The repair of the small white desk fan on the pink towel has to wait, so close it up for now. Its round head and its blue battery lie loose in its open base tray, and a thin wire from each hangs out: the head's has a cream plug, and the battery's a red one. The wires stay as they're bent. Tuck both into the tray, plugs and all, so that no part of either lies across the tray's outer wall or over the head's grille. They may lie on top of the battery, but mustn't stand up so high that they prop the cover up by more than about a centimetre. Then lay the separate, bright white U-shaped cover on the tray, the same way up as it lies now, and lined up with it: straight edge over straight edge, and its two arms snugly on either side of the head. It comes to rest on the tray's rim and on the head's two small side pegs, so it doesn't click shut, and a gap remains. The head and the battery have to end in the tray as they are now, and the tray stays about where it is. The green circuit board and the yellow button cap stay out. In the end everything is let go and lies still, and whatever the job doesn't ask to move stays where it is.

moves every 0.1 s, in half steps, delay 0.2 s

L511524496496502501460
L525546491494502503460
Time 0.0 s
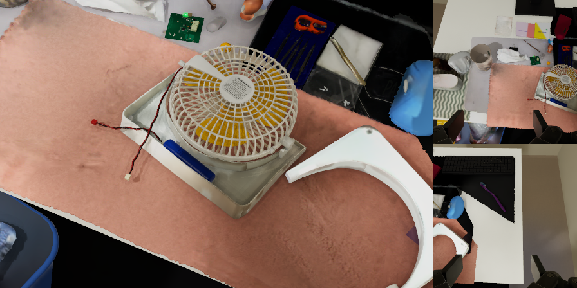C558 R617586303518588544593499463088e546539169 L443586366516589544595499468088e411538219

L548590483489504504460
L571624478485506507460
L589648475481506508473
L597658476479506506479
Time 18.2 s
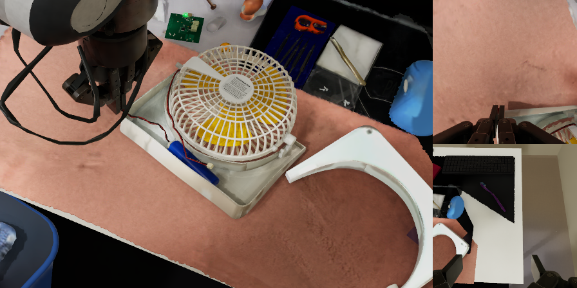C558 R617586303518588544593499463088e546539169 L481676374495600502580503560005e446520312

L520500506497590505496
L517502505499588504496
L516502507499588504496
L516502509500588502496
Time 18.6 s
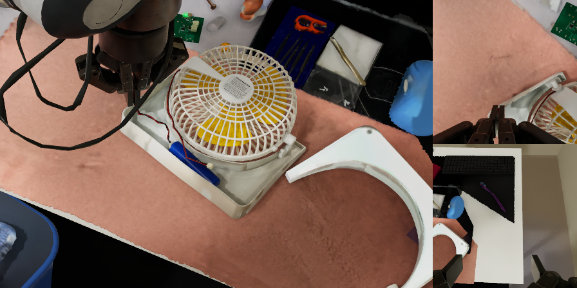C558 R617586303518588544593499463088e546539169 L485676375493600505597505526005e447520312

L518502511500590502496
L517502513500590502496
L517502513500590502496
L514504512500580500496
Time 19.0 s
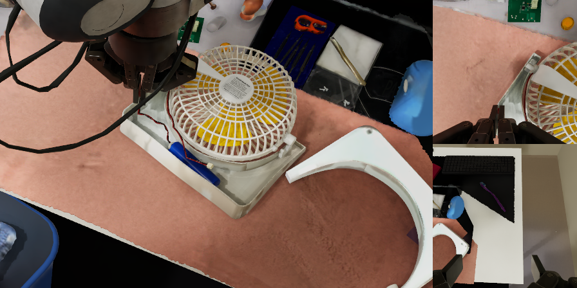C558 R617586303518588544593499463088e546539169 L488676376494599509597508477005e447521313

L514508510500570500496
L510510508498548500496
L507512505498528500496
L505508503498516498496
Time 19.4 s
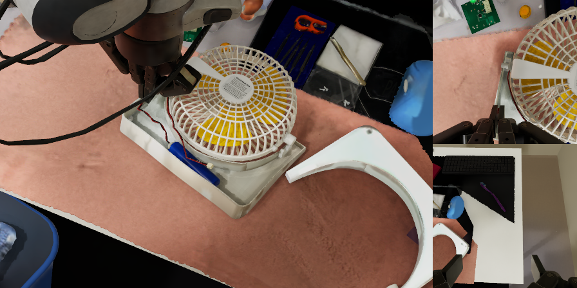C558 R617586303518588544593499463088e546539169 L489676377496599511584509447005e446521314

L505506505500510498496
L503502506500508498496
L501500506500506498496
L501500506
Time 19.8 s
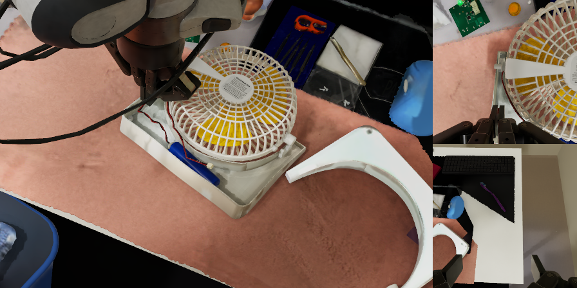C558 R617586303518588544593499463088e546539169 L490678377497599511580510441005e447522315

L501500504
L501500504
hold
hold
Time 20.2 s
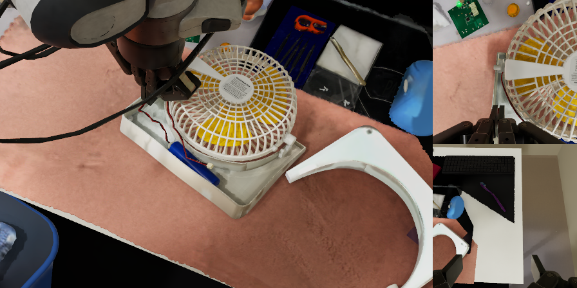C558 R617586303518588544593499463088e546539169 L490678378497599512580509440005e447522315

hold
hold
hold
hold
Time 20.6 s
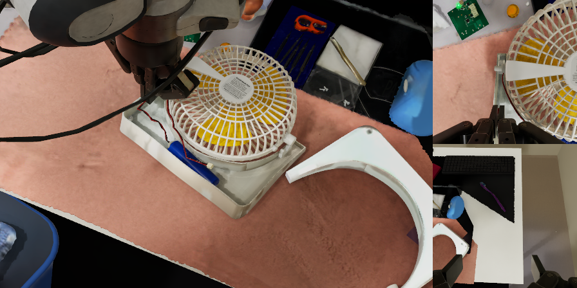C558 R617586303518588544593499463088e546539169 L490678378498599511579509439004e446522316

L500500498498500500514
L500498498498500500507
L500484498498500500507
L497468496498498500495
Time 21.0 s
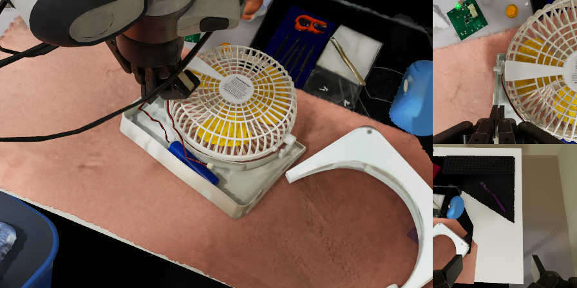C558 R617586303518588544593499463088e546539169 L490678378498599511579509439016e446522316

L495438495
L490410492
L522402477500482502500
L554404461500468502500
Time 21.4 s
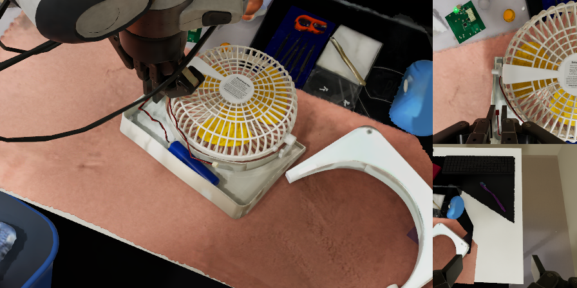C558 R617586303518588544593499463088e546539169 L492675379500600510579506439011e445521314

L599434441498448500540
L635464428496432501540
L658488421494424499540
L669502423493420497540
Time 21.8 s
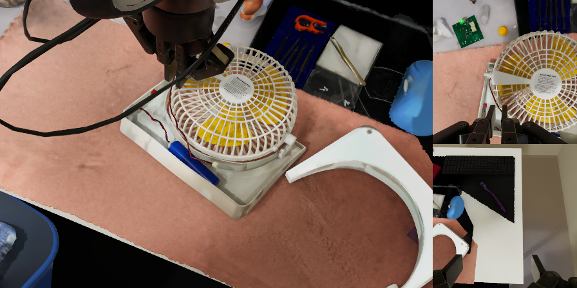C558 R617586303518588544593499463088e546539169 L501665375499600510587506451019e446518308

L672514429491418498527
L671522435489418496514
L672524439489418498500
L672524443489418498500
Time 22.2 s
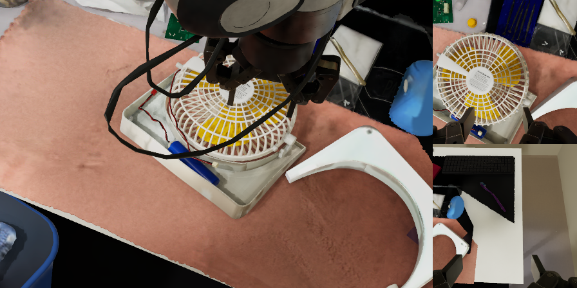C558 R617586303518588544593499463088e546539169 L526664363499600508599502487065e454521308

L670522443492416500500
L670520443492416500500
L644516454494430499500
L615514464494442501500
